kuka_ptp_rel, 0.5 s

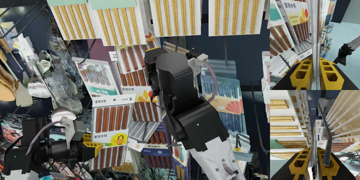R joints 35 67 101 -36 11 90, 282 -71 1345, 91 41 -2, -2 -1 -100, 9. L joints 11 42 57 -61 65 41, 171 110 1111, 46 -83 -31, -87 -50 4, 9. Camera -248 -204 1743, 69 26 -67, 19 -96 -18

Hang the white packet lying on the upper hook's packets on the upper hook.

R: PTP_REL {A1 8.56, A2 -3.13, A3 -0.42, A4 -2.61, A5 7.93, A6 -0.47}
R: GRIP(0.0)
L: PTP_REL {A1 0.11, A2 0.12, A3 0.01, A4 -0.17, A5 0.23, A6 0.49}
L: GRIP(0.5)
